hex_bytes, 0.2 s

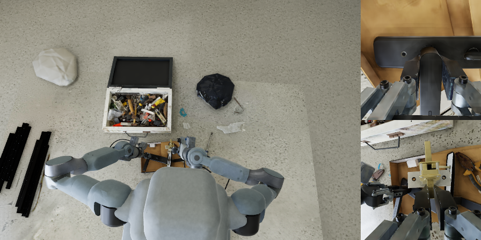R -34 1292 238, -44 85 29, 89 45 3, 7. L -185 1450 210, 40 92 -1, 88 -39 -26, 22. Camera 1502, 1 95 31, 100 -1 0

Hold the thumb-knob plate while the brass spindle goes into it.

84E8197B97F78CD606FFF84182D7AF79C8087EAFFF
